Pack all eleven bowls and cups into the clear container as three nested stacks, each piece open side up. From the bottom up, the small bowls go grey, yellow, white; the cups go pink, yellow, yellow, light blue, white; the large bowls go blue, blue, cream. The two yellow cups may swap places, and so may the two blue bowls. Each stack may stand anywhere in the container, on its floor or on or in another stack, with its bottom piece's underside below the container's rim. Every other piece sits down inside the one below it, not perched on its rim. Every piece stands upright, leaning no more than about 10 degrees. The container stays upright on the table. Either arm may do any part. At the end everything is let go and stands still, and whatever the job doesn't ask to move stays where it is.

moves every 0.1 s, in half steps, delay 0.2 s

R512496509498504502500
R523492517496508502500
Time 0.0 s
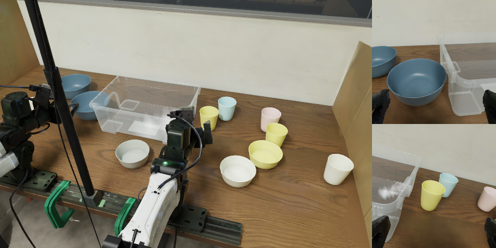C538 R510638429526513596594476477093 L394638459538514591592499462093

R544494535490512505500
R564484544488518507500
R585474563481520511500
R596460577481520513500
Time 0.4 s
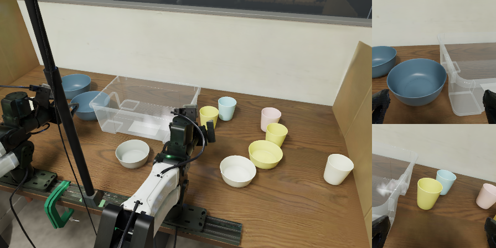C538 R516640433532521593593476473093 L394638459538514591592499462093

R613454592479520519500
R621452601477518523500
R626452603474516527500
R628454605474514527500
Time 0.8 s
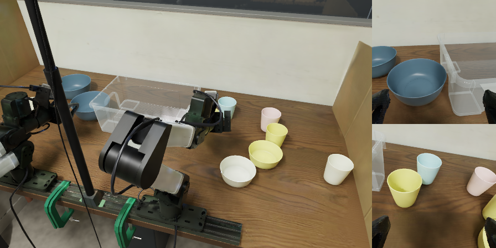C538 R533640446539544581592481466093 L394638459538514591592499462093

R629462601476514527500
R629468599478512527500
R629482589483512525500
R631494585485512523500
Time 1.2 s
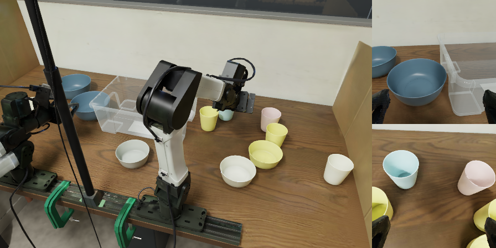C538 R554639462535568564591489461093 L394638459538514591592499462093

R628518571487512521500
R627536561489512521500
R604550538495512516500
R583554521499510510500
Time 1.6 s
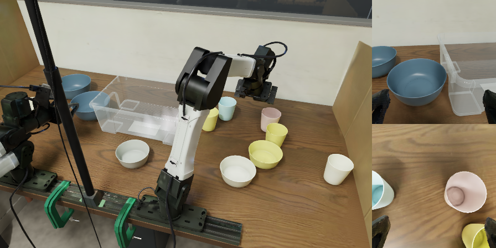C538 R575644473528582550589497455093 L394638459538514591592499462093

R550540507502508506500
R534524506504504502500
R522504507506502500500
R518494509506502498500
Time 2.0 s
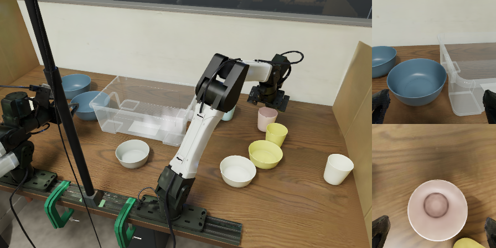C538 R584654474527585546587499451093 L394638459538514591592499462093

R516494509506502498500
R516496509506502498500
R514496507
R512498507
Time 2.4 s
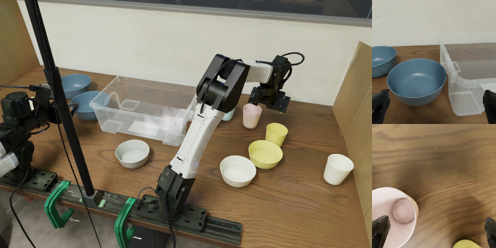C538 R584654474528584547587499451093 L394638459538514591592499462093

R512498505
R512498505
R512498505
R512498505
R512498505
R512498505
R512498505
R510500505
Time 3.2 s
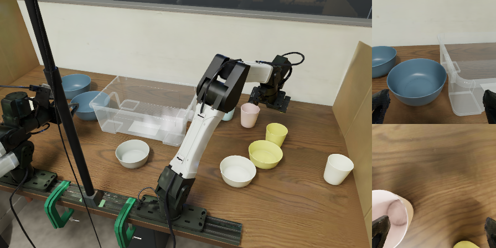C538 R585654474528584547587499451093 L394638459538514591592499462093

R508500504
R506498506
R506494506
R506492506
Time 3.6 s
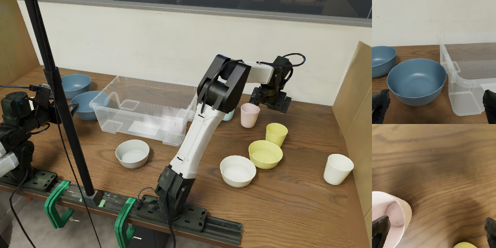C538 R585654474528583548587500450093 L394638459538514591592499462093

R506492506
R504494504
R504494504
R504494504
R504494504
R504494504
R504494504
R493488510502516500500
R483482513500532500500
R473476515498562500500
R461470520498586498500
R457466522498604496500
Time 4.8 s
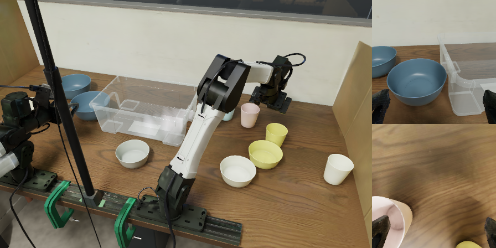C538 R585654475532584544579501439093 L394638459538514591592499462093

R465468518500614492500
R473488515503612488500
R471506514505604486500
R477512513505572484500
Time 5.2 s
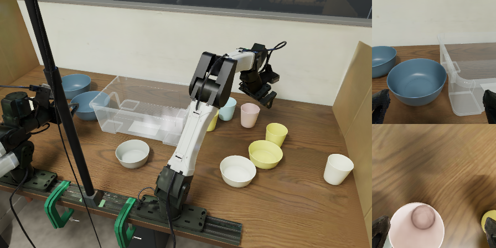C538 R575650480546586521543499410093 L394638459538514591592499462093

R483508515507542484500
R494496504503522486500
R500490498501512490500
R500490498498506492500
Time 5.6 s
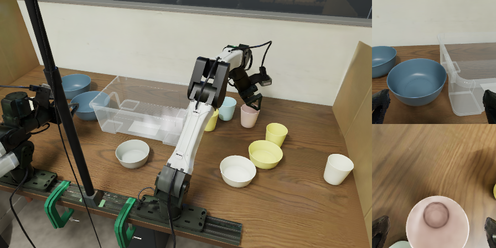C538 R571654483552585509516501401093 L394638459538514591592499462093

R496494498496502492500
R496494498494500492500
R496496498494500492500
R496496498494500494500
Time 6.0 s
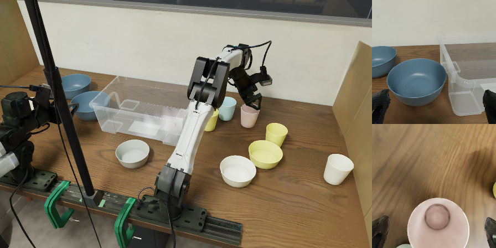C538 R572653483553584509514502401093 L394638459538514591592499462093

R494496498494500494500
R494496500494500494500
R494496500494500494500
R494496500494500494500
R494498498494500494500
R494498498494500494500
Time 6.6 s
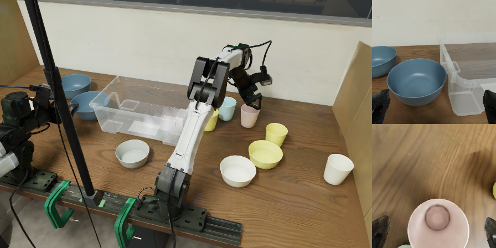C538 R572653483554584509514502401093 L394638459538514591592499462093

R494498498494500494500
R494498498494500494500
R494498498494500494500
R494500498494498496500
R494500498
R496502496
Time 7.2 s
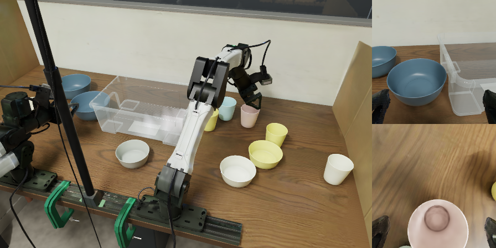C538 R572652483555583508514501401093 L394638459538514591592499462093

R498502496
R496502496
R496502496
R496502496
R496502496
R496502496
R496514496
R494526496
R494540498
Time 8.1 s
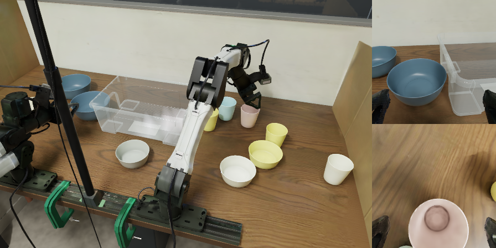C538 R572652483556583508514500401093 L394638459538514591592499462093

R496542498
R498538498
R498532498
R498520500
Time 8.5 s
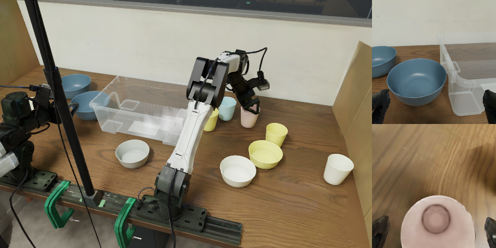C538 R571661483555583507514499401093 L394638459538514591592499462093

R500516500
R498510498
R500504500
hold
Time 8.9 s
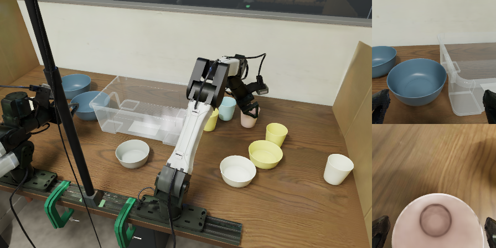C538 R571664483555583507514499401093 L394638459538514591592499462093

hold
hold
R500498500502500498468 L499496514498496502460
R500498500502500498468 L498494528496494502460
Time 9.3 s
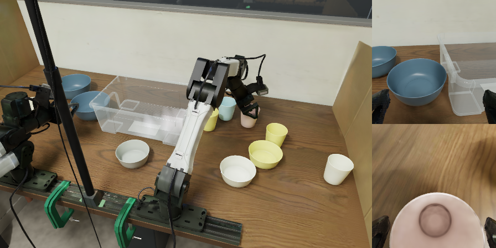C538 R571664482555583507514499401093 L394638459538514591592499462093

R502470506506500496485 L495496554488488505461
R505442512512500495486 L492490572484484507479
R505426512512500495486 L488476600477476511490
R503410510512500495490 L483466621475472513500
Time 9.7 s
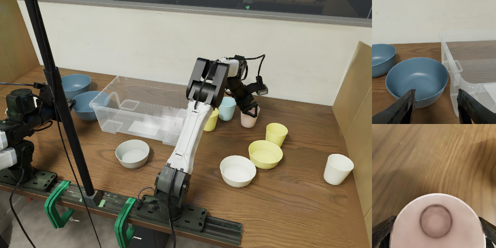C538 R571664483556582507514499401076 L396640465536521591593499463034

R494366506514496495490 L480460647469466516500
R480330501516492493490 L475458663465464520500
R446308491518482493490 L473464665461464520500
R419302485520474493490 L471464663463464518500
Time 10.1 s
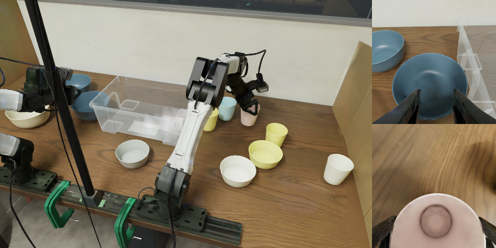C538 R569657481555583504514495401076 L395640486520549585597503475033

R385334472512464497490 L471472655465466516500
R368380461504458500490 L472480651469468516500
R354424458496450504490 L468492642471470514500
R348440459494446504490 L466504638473472513500
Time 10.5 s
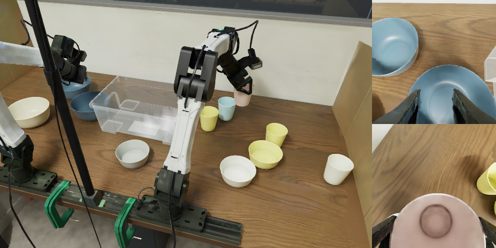C538 R554630478557580519530502404076 L393640510502573569599510488033

R339442471498440504490 L463524630475474511500
R335440481502436502490 L459542626477476511500
R334456503502432504490 L458556598485478509500
R335472521502430504490 L460562576494482506500
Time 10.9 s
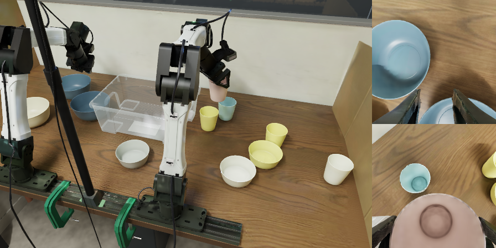C538 R527623473548582532557498418076 L390646530489585551599515496033

R345514541500432504490 L465548544498486504500
R355544552500436504490 L470532528502488502500
R383584544496446504490 L477512519504492502500
R406618539492456502490 L481500517504494502500
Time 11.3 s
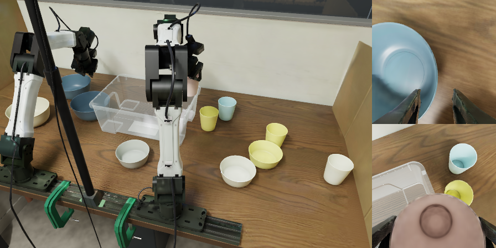C538 R501623480533581549582500443076 L387656538485588545599517500033

R437634523488468501490 L481502513502494502500
R455626514488476501490 L481502513504494502500
R472586504492484502490 L481502513504494502500
R480558503494488504490 L483502513502494502500
